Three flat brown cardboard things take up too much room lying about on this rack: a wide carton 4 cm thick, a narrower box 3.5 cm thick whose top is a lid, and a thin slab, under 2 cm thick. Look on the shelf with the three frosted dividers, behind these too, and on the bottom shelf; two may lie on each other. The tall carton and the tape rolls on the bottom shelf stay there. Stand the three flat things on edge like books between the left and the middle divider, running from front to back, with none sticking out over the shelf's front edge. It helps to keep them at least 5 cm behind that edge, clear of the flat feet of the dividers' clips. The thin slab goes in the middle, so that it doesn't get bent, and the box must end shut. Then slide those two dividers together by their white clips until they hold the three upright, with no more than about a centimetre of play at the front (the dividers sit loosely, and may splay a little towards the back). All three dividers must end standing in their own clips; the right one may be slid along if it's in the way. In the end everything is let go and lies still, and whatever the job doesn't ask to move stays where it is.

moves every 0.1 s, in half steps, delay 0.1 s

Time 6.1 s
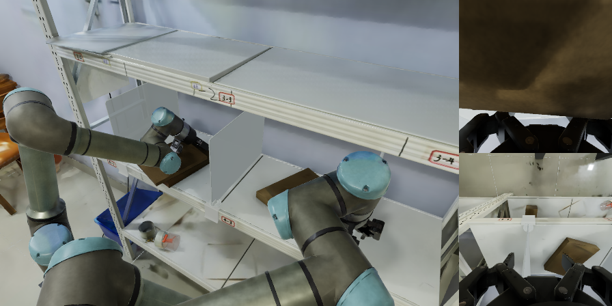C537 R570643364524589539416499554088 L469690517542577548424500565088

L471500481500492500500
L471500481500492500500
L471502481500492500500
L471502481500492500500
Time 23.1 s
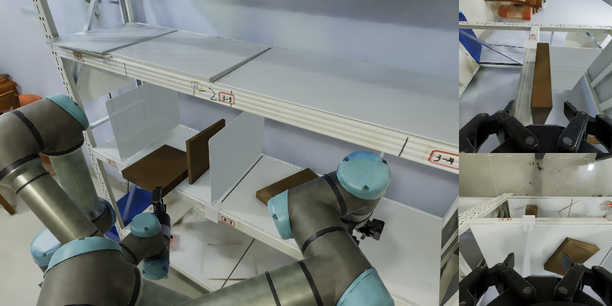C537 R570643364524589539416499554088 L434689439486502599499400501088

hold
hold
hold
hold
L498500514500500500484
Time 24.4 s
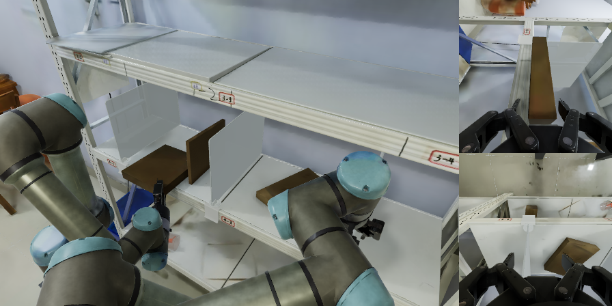C537 R570643364524589539416499554088 L433689450487500599500400500071

L499500506500500500460
L498500501500500500460
L500500500500500500460
L500500500500500500460
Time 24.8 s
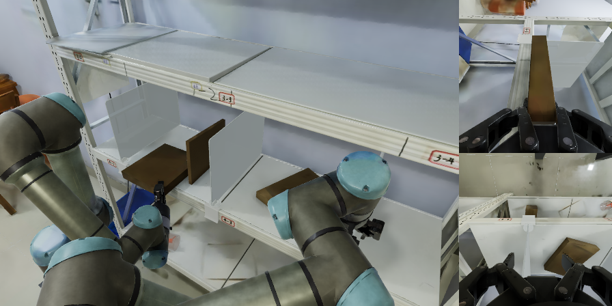C537 R570643364524589539416499554088 L433689450487500599500400500039

L500500500500500500461
L500500500500500500461
L500500500500500500461
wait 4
L485456506
L469414512
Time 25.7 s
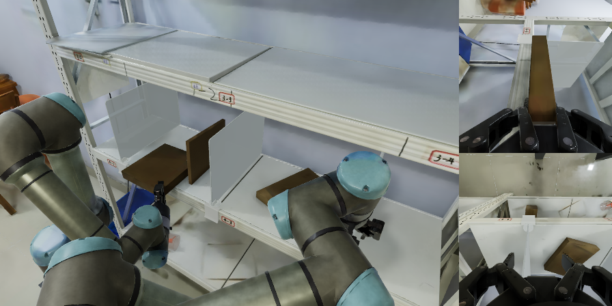C537 R570643364524589539416499554088 L433688451487500599500400500039

L473424510
L490468503
hold
hold
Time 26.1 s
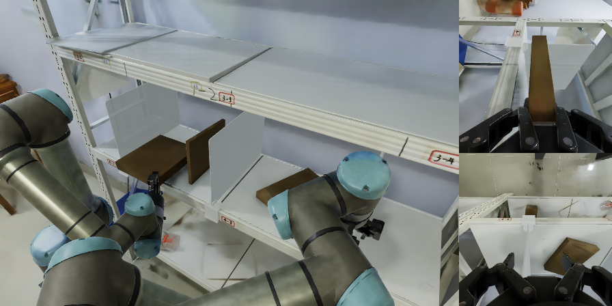C537 R570643364524589539416499554088 L429678452487500599500400500039

hold
L506496501496498495490
L517484503484494482490
L534460510466488463490
L549420516451484444490
L553368528446486430490
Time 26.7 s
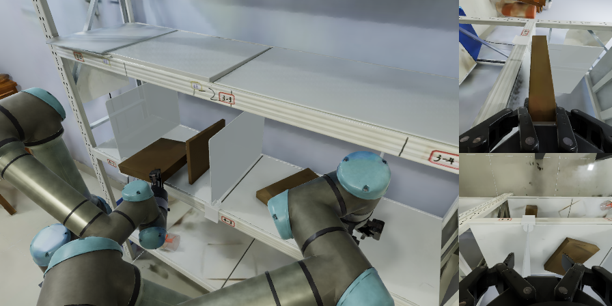C537 R570643364524589539416499554088 L435672453483520596480403517039

L539318543449490421490
L513280558458496419490
L482268563469498424490
L460292557481500437490
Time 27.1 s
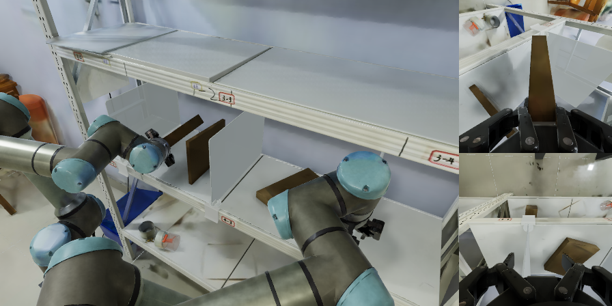C537 R570643364524589539416499554088 L439636462498552585437433539039

L460358537489500458490
L477436517496500481490
L494484505
hold
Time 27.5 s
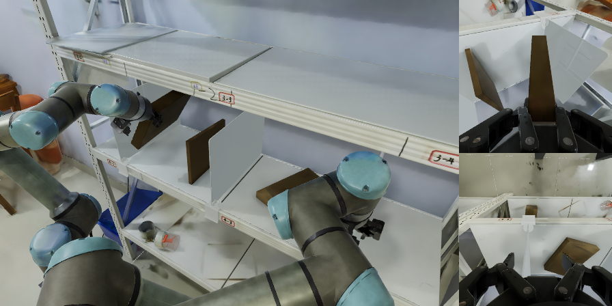C537 R570643364524589539416499554088 L434618466508556583426447542039

hold
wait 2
L500504500
L504514502496498498490
L511530505490496493490
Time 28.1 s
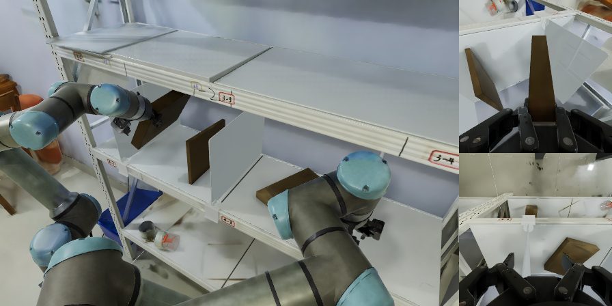C537 R570643364524589539416499554088 L434619467508556583426448542039

L518546507483494490490
L524558509479494485490
L531564512477494482490
L535568517476496478490
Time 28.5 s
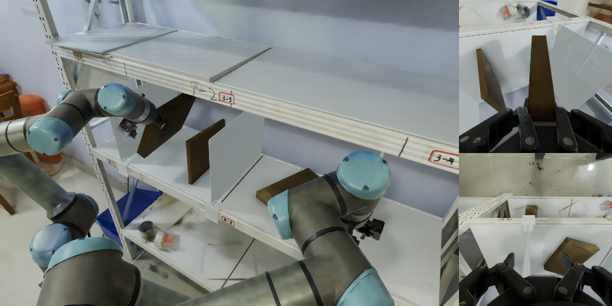C537 R570643364524589539416499554088 L438628468510565576420460545039

L539566519476498478490
L538562524479500475490
L539554526481502474490
L535546531484502472490
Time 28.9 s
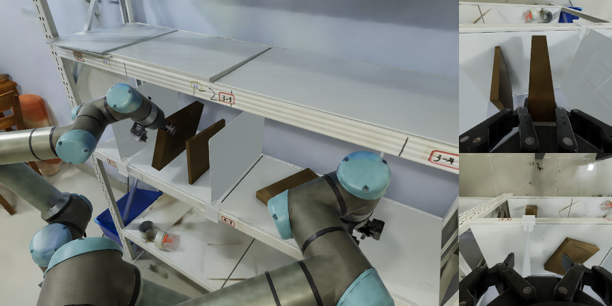C537 R570643364524589539416499554088 L445639472521572566415479549039

L532536531488504474490
L526526528492504476490
L521518525496506481490
L514512519497504485490
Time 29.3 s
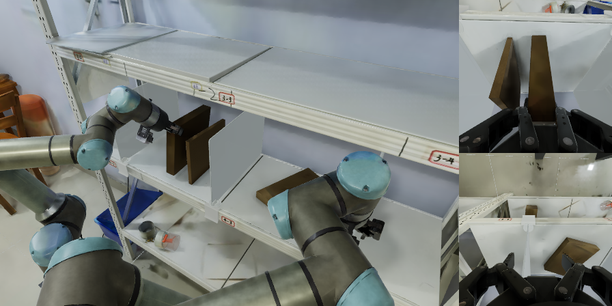C537 R570643364524589539416499554088 L450644477534572561415496552039

L507508512498502491490
L504504505
hold
hold
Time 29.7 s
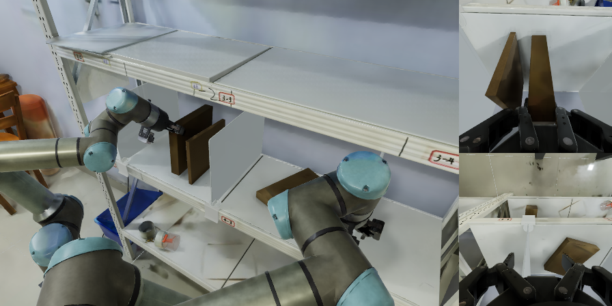C537 R570643364524589539416499554088 L451645479537571560415500553039

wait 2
L500512500
L500524500
L500528500
L500518500
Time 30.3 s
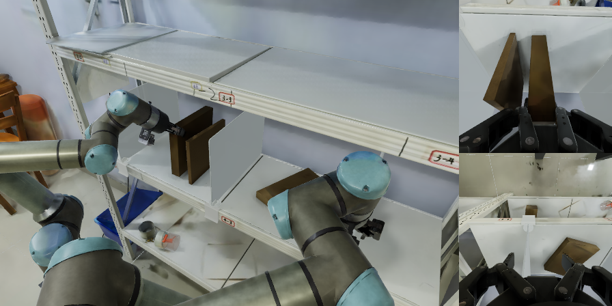C537 R570643364524589539416499554088 L451648479537571560415500553039

L500512500
L500510500
L500510500
L499506498498500501516
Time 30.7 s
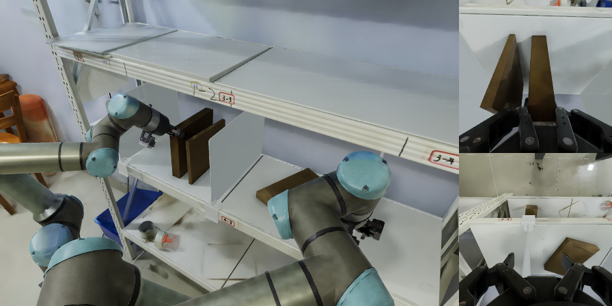C537 R570643364524589539416499554088 L451650479537570560415500553039

L497504500498500501516
L498504497498500501516
L499500498500500500511
L490480483
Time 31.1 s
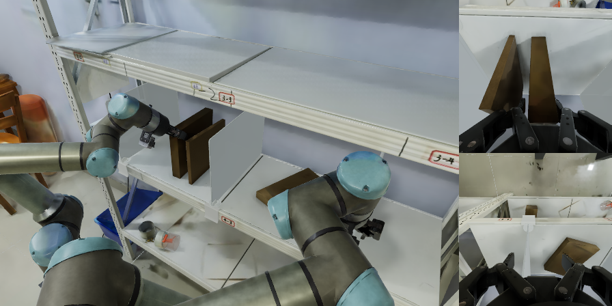C537 R570643364524589539416499554088 L451650479537571560415500553055

L480460470
L468432449
L465420442
L462416438502500499460
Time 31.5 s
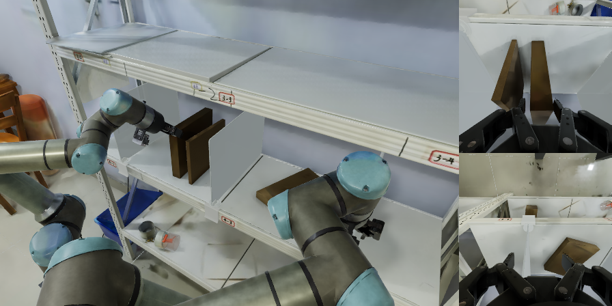C537 R570643364524589539416499554088 L447643473537571560415500553055

L465422442500500500460
L478454464500500500460
L491478484499502498461
L500500500500500500476
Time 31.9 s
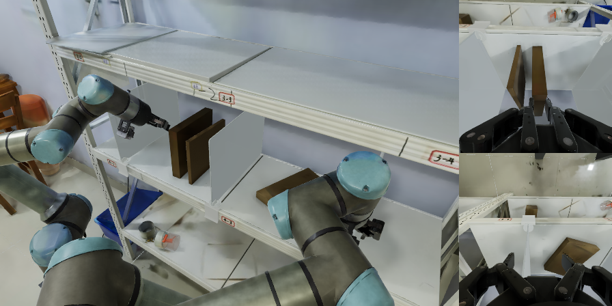C537 R570643364524589539416499554088 L442631464537571560415500553013

L500500500500500500487
hold
hold
hold
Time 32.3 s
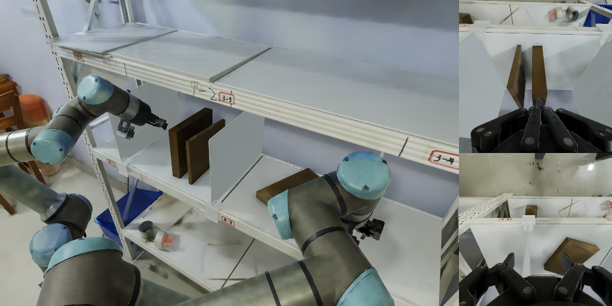C537 R570643364524589539416499554088 L442631464537571560415500553000

hold
L495504504
L476510515498498504500
L451522531495494506500
L424534546490490510500
L402542552487486512500
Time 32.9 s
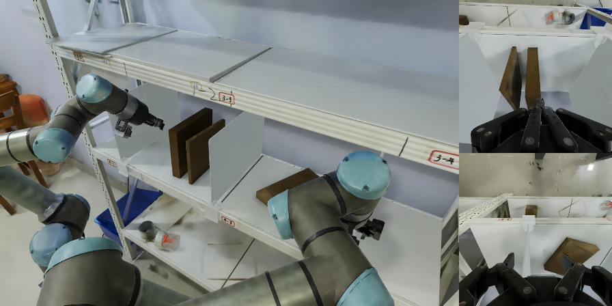C537 R570643364524589539416499554088 L435634469533574559414499550000

L380548556482484513500
L362554552479482513500
L347556545478482511500
L342556531479482508500
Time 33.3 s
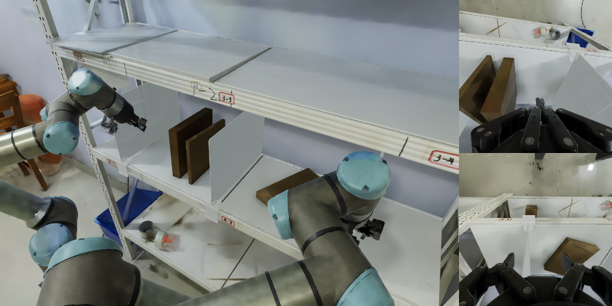C537 R570643364524589539416499554088 L411643478521582552409497541000

L338554519476482505500
L342550507476480501500
L348544495478480497500
L361542483480482493500
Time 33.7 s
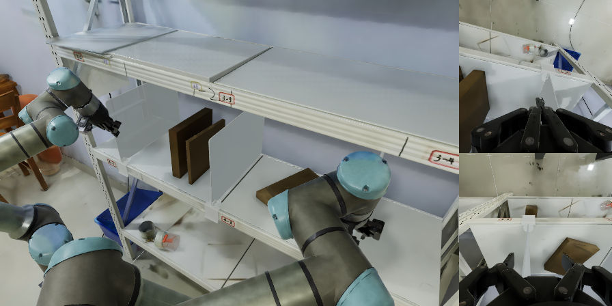C537 R570643364524589539416499554088 L382652480514590542405501530000

L375536475483484490500
L390528472486484491500
L407522471488486491500
L427518472491488492500
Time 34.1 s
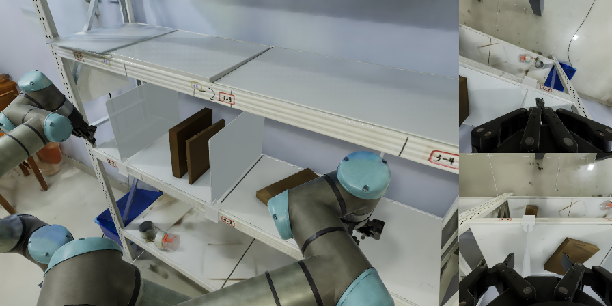C537 R570643364524589539416499554088 L362657476516592535402510520000

L448514476494492492500
L469508485496494495500
L485504493
L496502498
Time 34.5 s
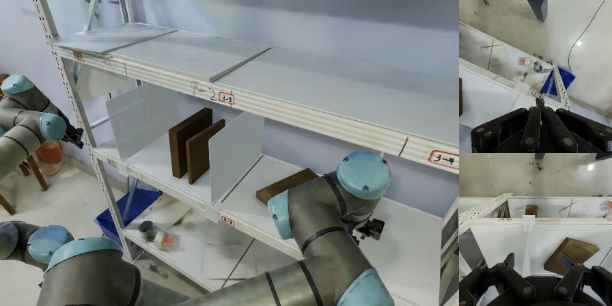C537 R570643364524589539416499554088 L355659473518593533402514515000

hold
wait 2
L505506506500504497500
L521518525501510494500
L541538549502522489500
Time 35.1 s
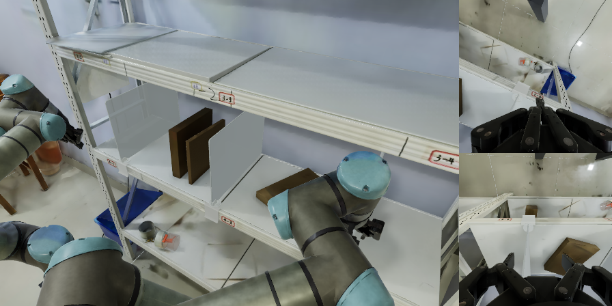C537 R570643364524589539416499554088 L355659473520592533403515517000

L558556569504532482500
L565570582508540477500
L566578583513542473500
L561582577517544473500
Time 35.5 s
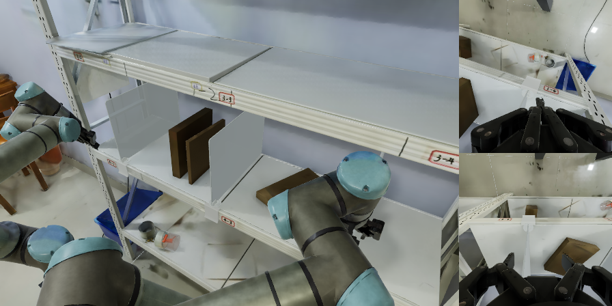C537 R570643364524589539416499554088 L367671488539587530412526540000

L551582567520544473500
L542574554524540475500
L531564539523534478500
L521548525520524483500
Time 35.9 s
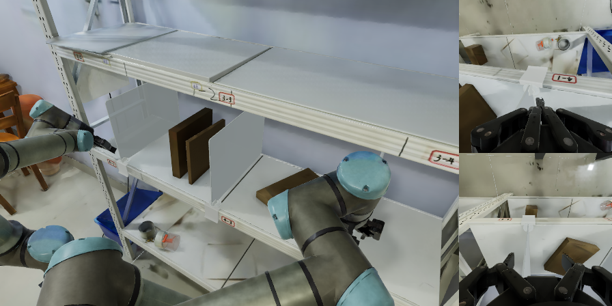C537 R570643364524589539416499554088 L375683497558576529428531562000

L509530513512516489500
L504512505504506495500
hold
hold
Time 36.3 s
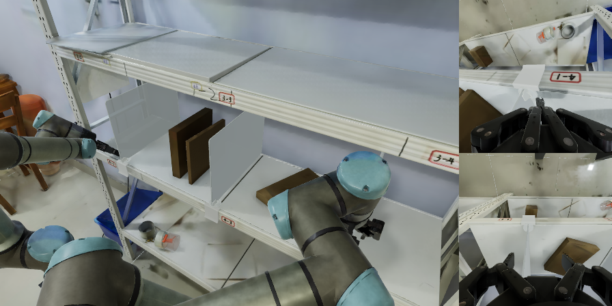C537 R570643364524589539416499554088 L377688500566570528436532570000

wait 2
R498506501498500501500
R496524501491504504500
R490550503482508509500
R484574505472512508500
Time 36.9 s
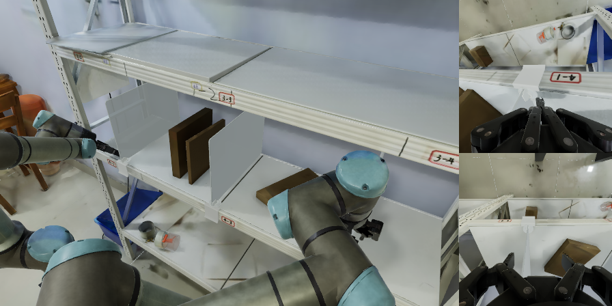C537 R569647364522591534417500555088 L377688500566570528436532570000

R480586507465514506500
R478590511460516500500
R478586514458516491500
R476578518460516482500
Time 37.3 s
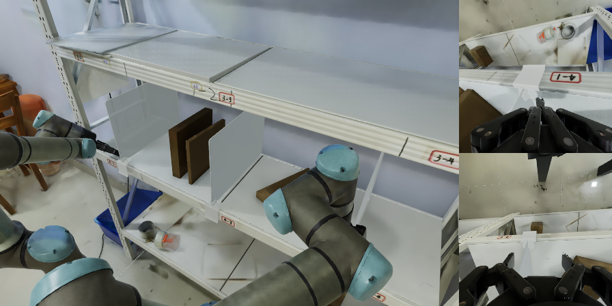C537 R565662366524597510422513562088 L377688500566570528436532570000

R477564522465514473500
R477550527473510470500
R478536528480506470500
R481524524485504473500
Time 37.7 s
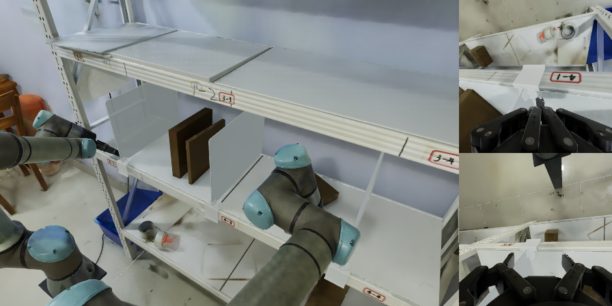C537 R561672370540591490431538562088 L377688500566570528436532570000

R487514517491504482500
R493506508497502492500
hold
hold
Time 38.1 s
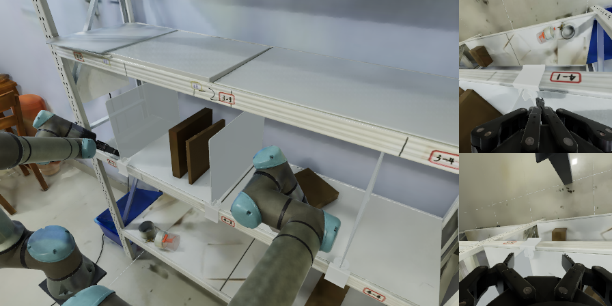C537 R559674372547587486435545562088 L377688500566570528436532570000

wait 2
R508498514502502499500
R529492553510504497500
R559486611522510493500
R585484666533514491500
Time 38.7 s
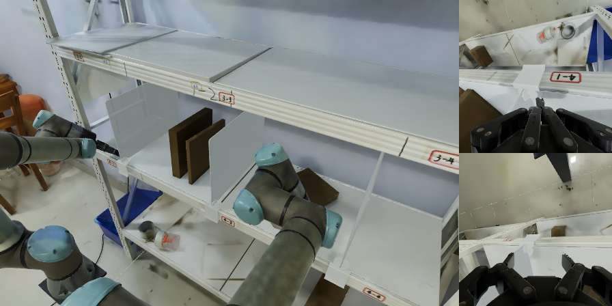C537 R564672381548587490438542566088 L377688500566570528436532570000

R604490706542520489500
R614502734546520488500
R617520744550520491500
R613538739548520492500
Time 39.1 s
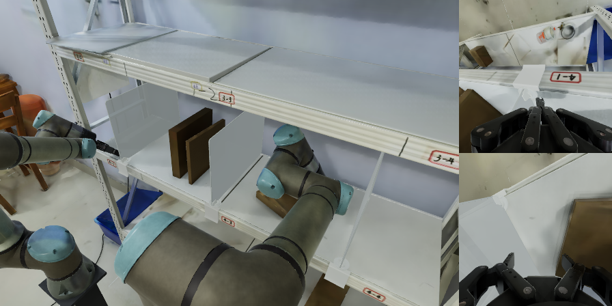C537 R584672421554584507449525582088 L377688500566570528436532570000

R601550719547518493500
R583554685541514495500
R561550641532510496500
R538536589522506499500
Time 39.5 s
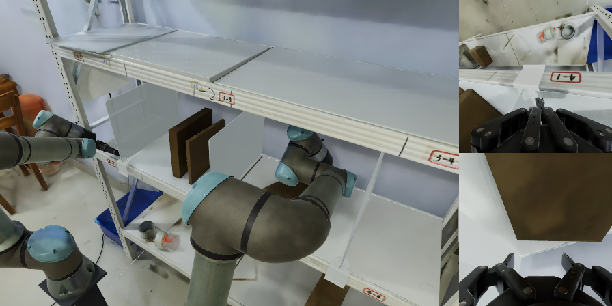C537 R600681455558578524458504591088 L377688500566570528436532570000

R515518541510504500500
R501506512
hold
hold
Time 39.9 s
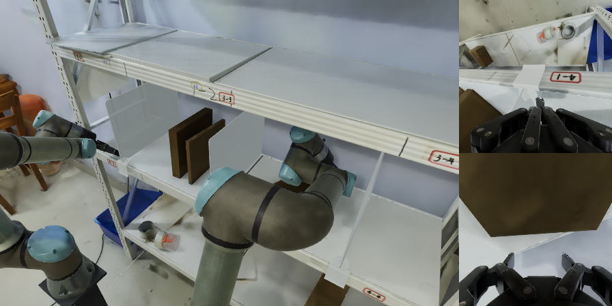C537 R602683460559577526460500592088 L377688500566570528436532570000

hold
hold
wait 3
R500512500
R498524501
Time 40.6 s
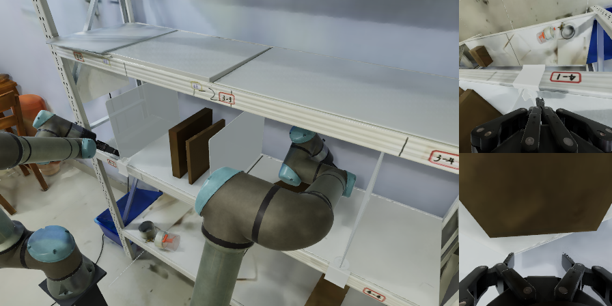C537 R602683461559577526460500592088 L377688500566570528436532570000

R497534500500498500500
R494534499
R494536499
R497536500
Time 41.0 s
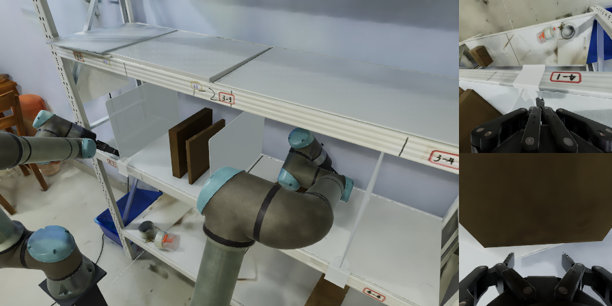C537 R601689461559576527459500591088 L377688500566570528436532570000

R486524495498496501500
R476510488
R468500484500494500500
R471496484502496499500
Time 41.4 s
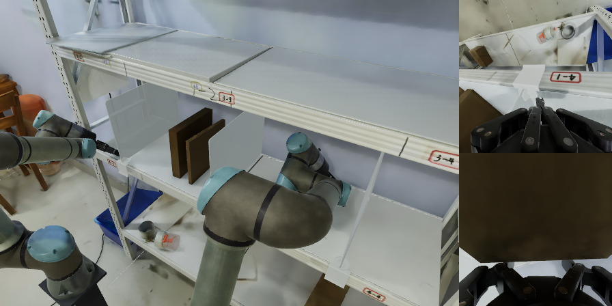C537 R598692459558577527457500590088 L377688500566570528436532570000

R471498484500494500500
R468500484
R468500484500494500500
R468500484500494500500
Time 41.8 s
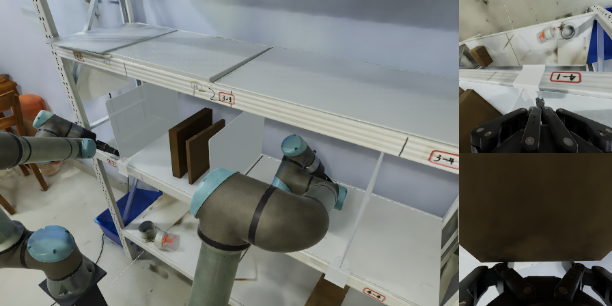C537 R593692457557577529455500589088 L377688500566570528436532570000

R471500484500494500500
R468500484498494501500
R468498484500494500500
R468498484500494500500
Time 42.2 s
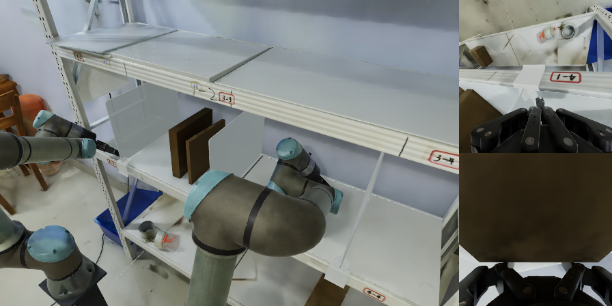C537 R588692454556577531452500587088 L377688500566570528436532570000

R468498484500494500500
R469500485500494500500
R469500485500494500500
R471500484
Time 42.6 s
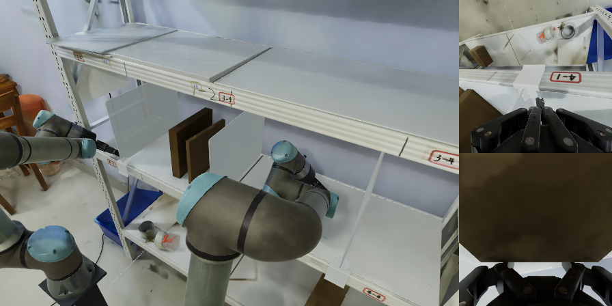C537 R583692451555576533449500586088 L377688500566570528436532570000

R468500484500496500500
R468500484500496500500
R468498484500494500500
R470500482
